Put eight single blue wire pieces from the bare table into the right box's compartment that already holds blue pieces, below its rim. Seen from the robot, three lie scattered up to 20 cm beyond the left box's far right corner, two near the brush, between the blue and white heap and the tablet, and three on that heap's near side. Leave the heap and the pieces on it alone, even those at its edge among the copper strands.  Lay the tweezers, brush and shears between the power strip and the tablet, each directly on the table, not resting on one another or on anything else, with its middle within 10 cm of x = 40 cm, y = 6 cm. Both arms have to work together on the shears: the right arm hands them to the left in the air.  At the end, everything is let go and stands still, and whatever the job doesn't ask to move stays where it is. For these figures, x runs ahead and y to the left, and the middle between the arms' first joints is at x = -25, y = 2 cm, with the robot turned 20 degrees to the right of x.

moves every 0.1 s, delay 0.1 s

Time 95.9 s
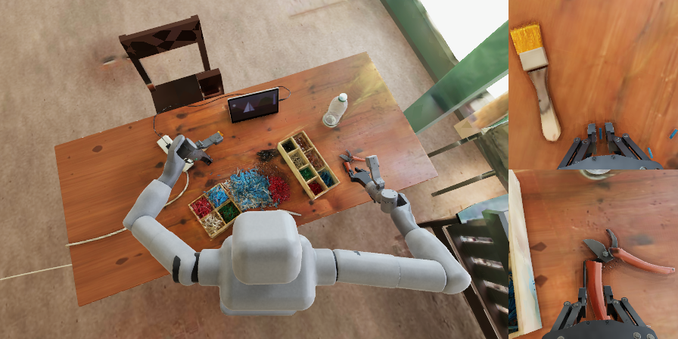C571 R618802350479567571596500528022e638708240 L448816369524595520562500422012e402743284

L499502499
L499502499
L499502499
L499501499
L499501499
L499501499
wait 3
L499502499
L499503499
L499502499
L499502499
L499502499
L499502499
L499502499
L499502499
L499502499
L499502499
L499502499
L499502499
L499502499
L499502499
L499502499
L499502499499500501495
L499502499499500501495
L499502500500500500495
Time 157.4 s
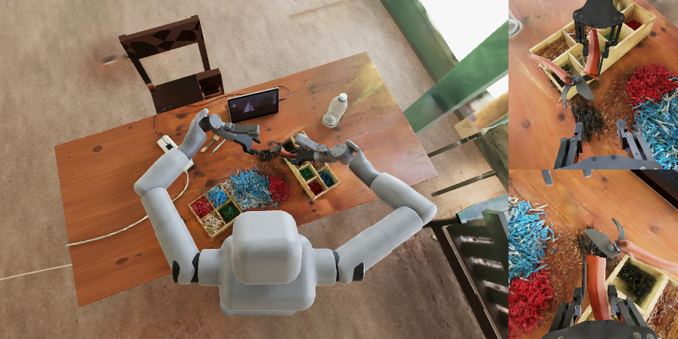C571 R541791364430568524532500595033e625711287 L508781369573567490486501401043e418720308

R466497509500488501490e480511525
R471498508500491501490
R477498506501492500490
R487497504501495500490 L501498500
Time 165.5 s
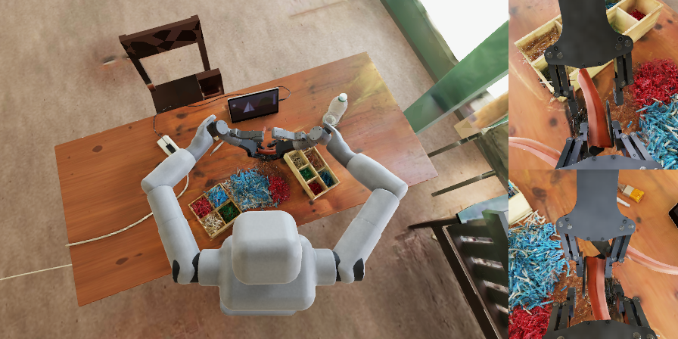C571 R520785367426567504505500600048e611713303 L513792368573568489485500401030e423722310

R512482499 L502498500
R517484496
R518484500
R509491499
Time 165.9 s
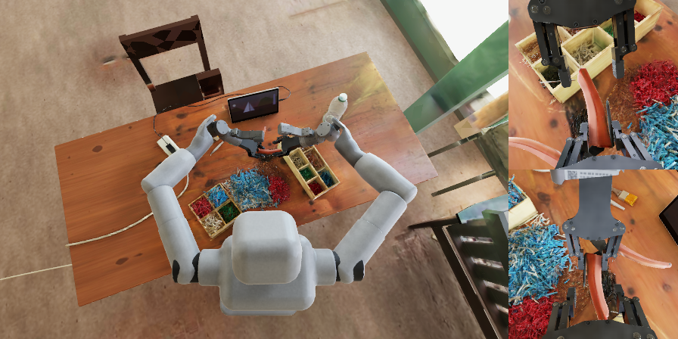C571 R526777367426567504505500600048e614709300 L513791368573567489485500401030e423722310

R508494499e505502494
R510494498e506502494
R510494499
R508496498
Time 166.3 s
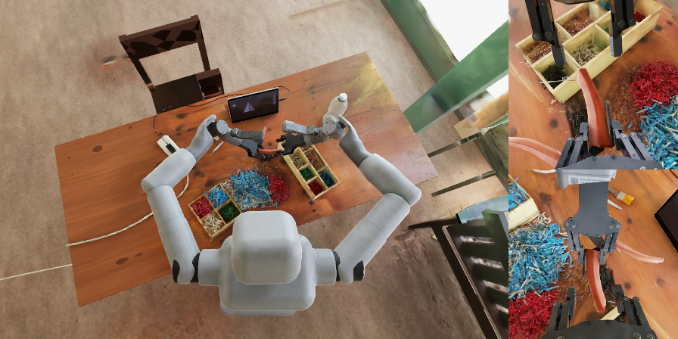C571 R528774367426567504505500600048e616709298 L513791368573567489485500401030e423722310

R506496499
R506497499
R506497499
R506497499
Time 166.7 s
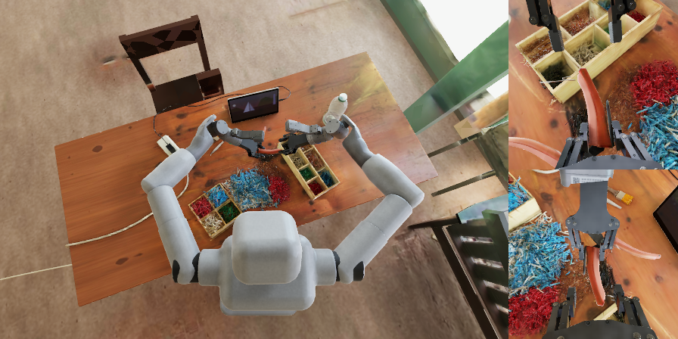C571 R531772367426567504505500600048e618708297 L513791368573567489485500401030e423722310

R505497499
R503499499
hold
R501502499
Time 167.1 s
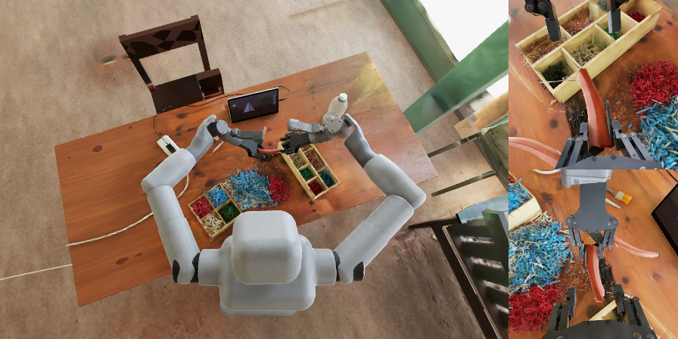C571 R532771367426567504505500600048e618707296 L513791368573567489485500401030e422722310

R501502499
R501502499
hold
L487503507500495500490
L474505513500489500490
L465508517500486500490
L466508514500487500490
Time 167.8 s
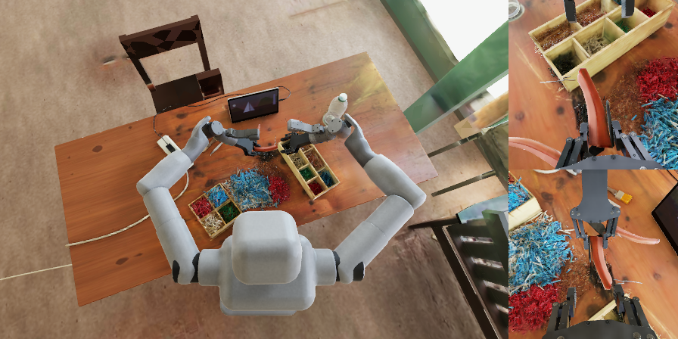C571 R532771367426567504505500600048e618707296 L507792371574567497495500400030e418722308

L467507514500487500490
L467507515499487500490
L467508515499487500490
L467508515500487500490
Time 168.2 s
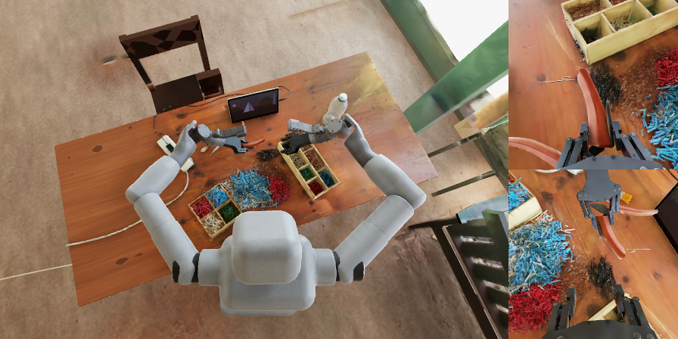C571 R532771367426567504505500600048e618707296 L492795378573567512516500401030e409723302

L466508515500487500490
L466507515500487500490e486508486
L466507515500487500490e487509487
L467508514500487500490
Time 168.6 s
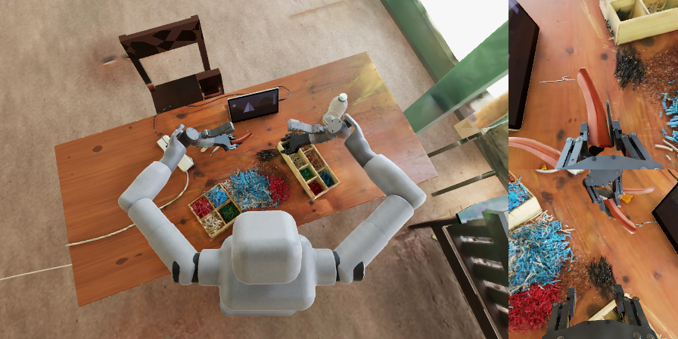C571 R532771367426567504505500600048e618707296 L480797383570567524532501405030e405724297

L467508514499487500490
L467508514499487500490
L465508516500487501490
L463508516500487501490
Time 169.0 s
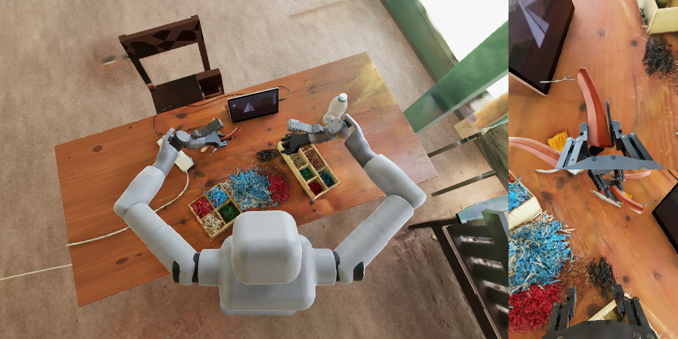C571 R532771367426567504505500600048e618707296 L466799390564567538551500414030e401726293

L464508516500486500490
L464508516500486500490
L464509515499487501490
L465508515500487501490
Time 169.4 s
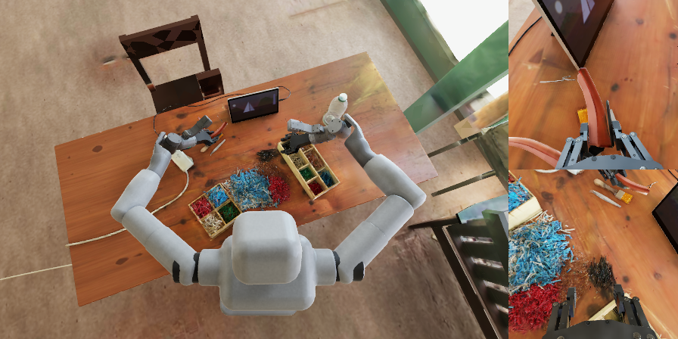C571 R532771367426567504505500600048e618707296 L454801395557567548564500423030e399727291

L477505509500492501490e498507494
L481509506500494500490e500509496
L483512507500493499490
L482514506499494501490
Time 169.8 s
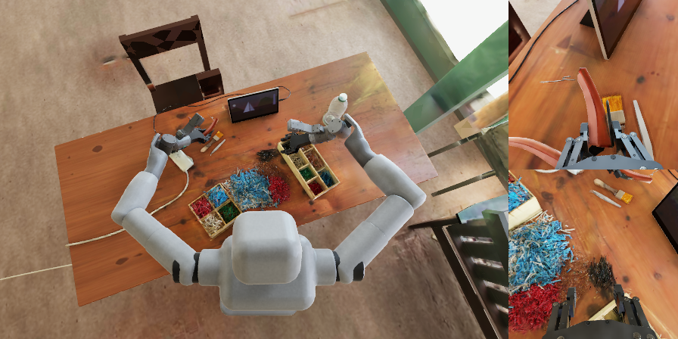C571 R532771367426567504505500600048e618707296 L445804399551566555573500432030e399729289

L490513503500497501490
L494512502
L496512500
L496511500
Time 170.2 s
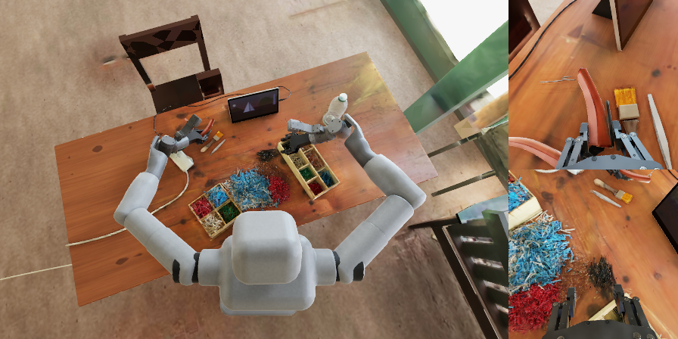C571 R532771367426567504505500600048e618707296 L442808400549566557576501435030e400731290

L497511499
L497511499499499500490
L497510499
L497508499
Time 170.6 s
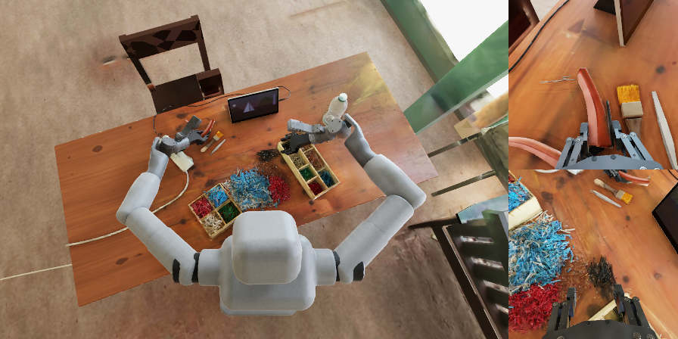C571 R532771367426567504505500600048e618707296 L442811400548567557576500435030e401732290

L497505499
L497504499
L498503499
L498503499
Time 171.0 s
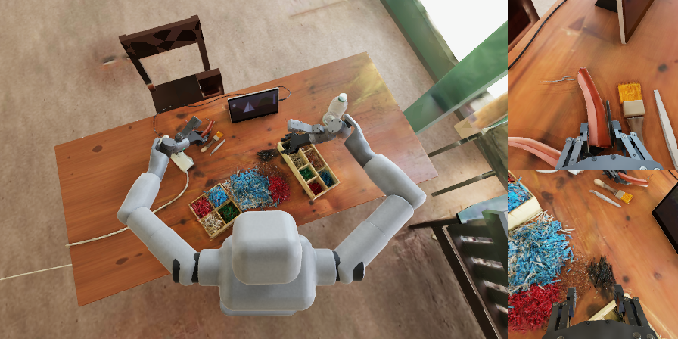C571 R532771367426567504505500600048e618707296 L441812400548567557576500435030e401733291

L498503499
L498502499
L498502499
L498502499
L498502499
L498503499
L498502499
L498502499
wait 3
L499501500500500501514
L499501500500500501514
L499500500500500500512
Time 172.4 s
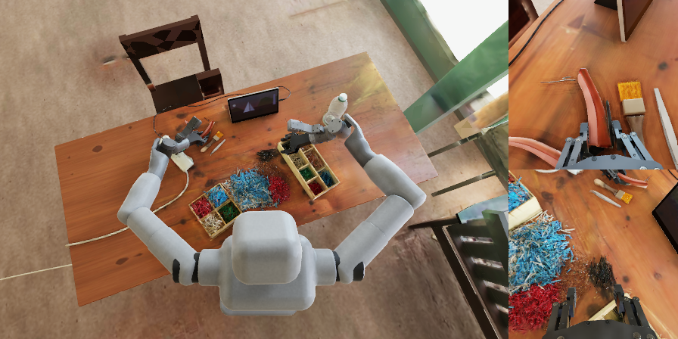C571 R532771367426567504505500600048e618707296 L441813400548567557576500435035e401733291

hold
hold
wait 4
L499481499
L498462499
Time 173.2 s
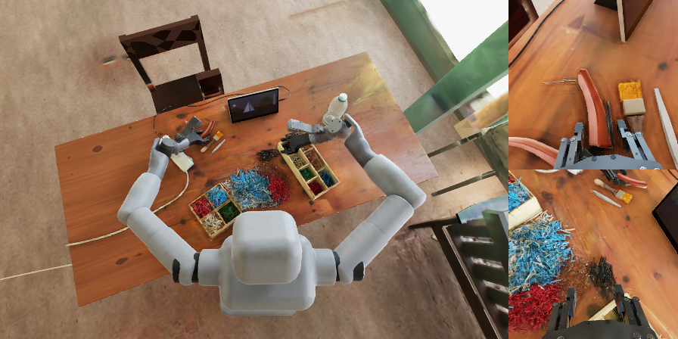C571 R532771367426567504505500600048e618707296 L441811399548568556576499435043e399731289

L494452495
L490455488
L484460482
L483461480
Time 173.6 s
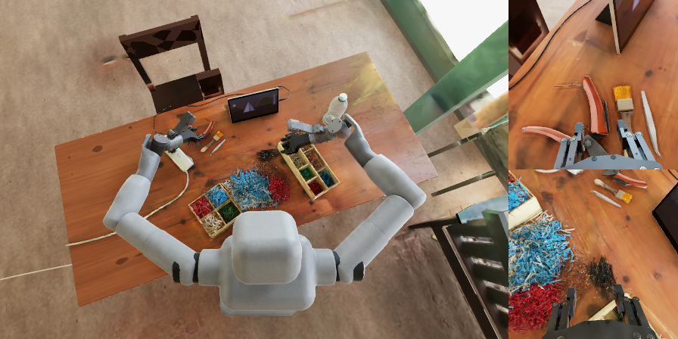C571 R532771367426567504505500600048e618707296 L437795396548567556576500435043e394725284

L491477488
L499491497
L504499499e500504498
L502500499e500505498
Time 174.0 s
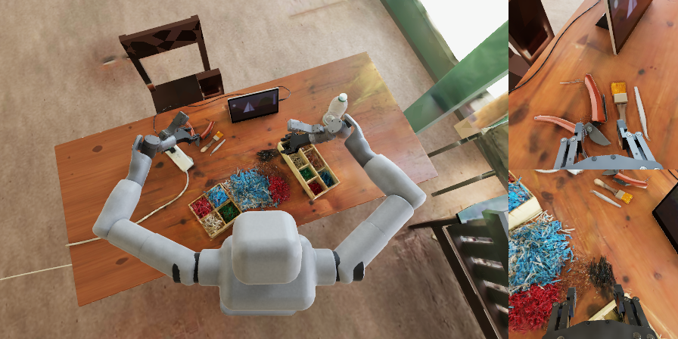C571 R532771367426567504505500600048e618707296 L433787392548567557576500436043e389721278

L503501498
L503501498
L502501499
hold
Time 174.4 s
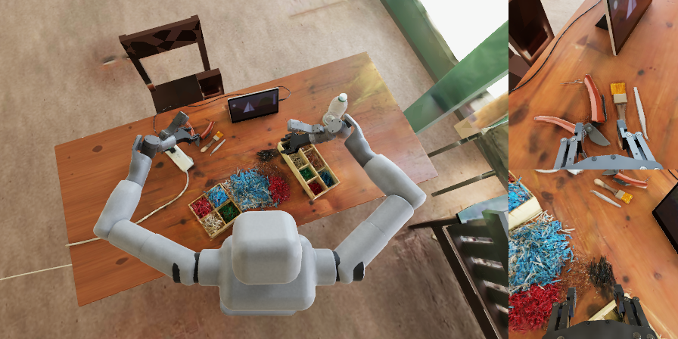C571 R532771367426567504505500600048e618707296 L433787392548567557576500435043e389722277

hold
hold
hold
hold
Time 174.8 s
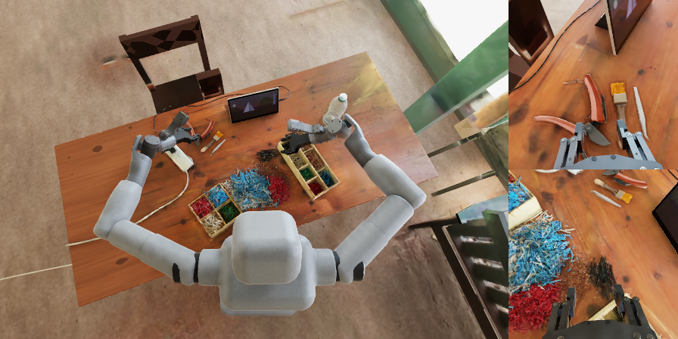C571 R532771367426567504505500600048e618707296 L433787392548567557576500435043e389722277

hold
hold
hold
hold
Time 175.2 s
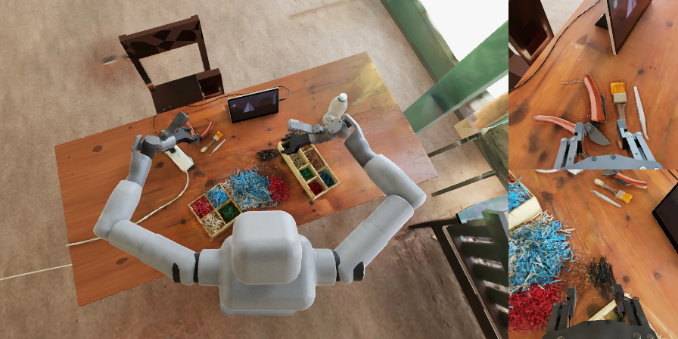C571 R532771367426567504505500600048e618707296 L433788392548567557576500435043e389722277

hold
hold
hold
hold
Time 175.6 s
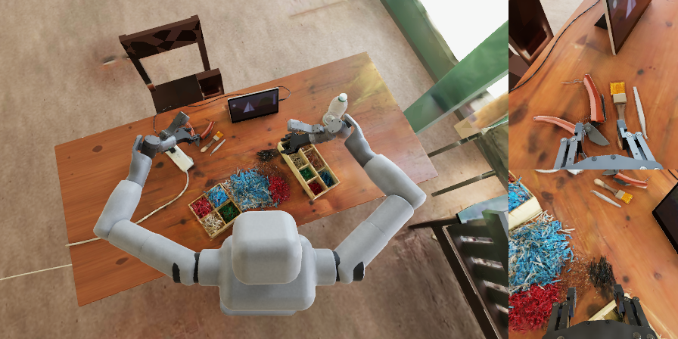C571 R532771367426567504505500600048e618707296 L433788392548567557576500435043e389722278

done
